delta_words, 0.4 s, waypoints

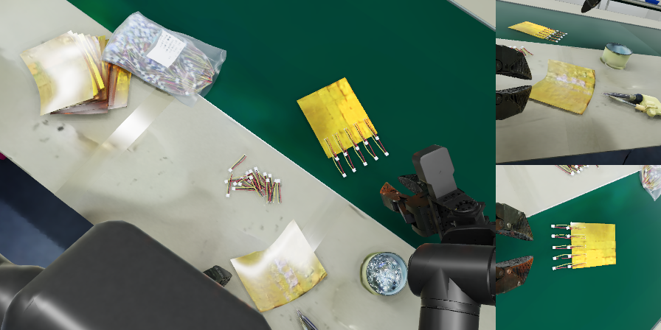R 277 1057 185, -21 87 45, 91 0 42, 23. L -44 1103 16, 71 60 37, -36 76 -54, 10. Camera 1164, 0 98 21, 100 0 0

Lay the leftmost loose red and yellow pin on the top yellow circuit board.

R right 0 open 1 L left 2 up 3 away 74 tipnear 19 ccw 26 tipright 3 open 1
